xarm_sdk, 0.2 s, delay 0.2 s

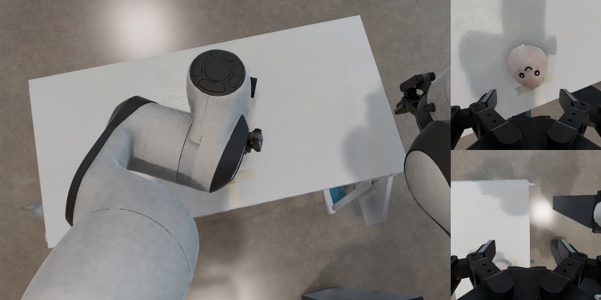R 334 -252 321, 2 2 -100, -100 2 -2, 85. L 435 22 147, -1 -1 -100, -41 -91 1, 85. Camera 201 65 1002, 25 -5 -97, -22 -98 0
right.set_servo_cartesian([333.7, -251.9, 320.6, -179.0, 0.9, -91.1])
right.set_gripper_position(850)
left.set_servo_cartesian([435.1, 21.8, 146.9, 179.6, 0.1, -24.0])
left.set_gripper_position(850)

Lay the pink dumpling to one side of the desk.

left.set_servo_cartesian([443.3, 8.8, 118.4, 180.0, -0.1, -16.9])
